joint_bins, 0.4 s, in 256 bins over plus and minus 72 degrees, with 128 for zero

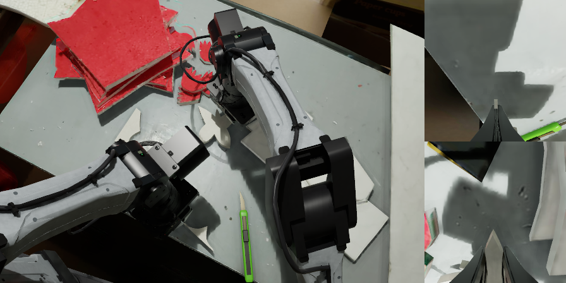R joints 33 141 122 -68 0 66, 412 34 31, 4 3 -100, -55 -84 -5, 17. L joints -32 85 42 -43 13 -96, 179 73 31, -6 -23 -97, 90 -44 5, 1. Camera 63 -24 800, 34 10 -94, 28 -96 0

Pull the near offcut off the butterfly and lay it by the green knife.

126 132 132 127 127 128 5 127 135 130 129 127 126 0
